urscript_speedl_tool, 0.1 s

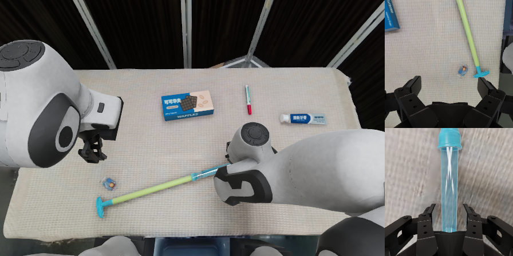R 153 839 192, 0 100 0, 29 0 -96, 41. L -232 566 194, 1 100 -3, -7 -3 -100, 85. Camera 870, 0 93 38, 100 0 0

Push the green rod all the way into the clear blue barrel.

speedl(in_tool([0.000, 0.000, 0.000, 0.00, 0.00, 0.00]), a=5) # right
rq_move(254) # right
speedl(in_tool([0.000, 0.000, 0.000, 0.00, 0.00, 0.00]), a=5) # left
rq_move(0) # left
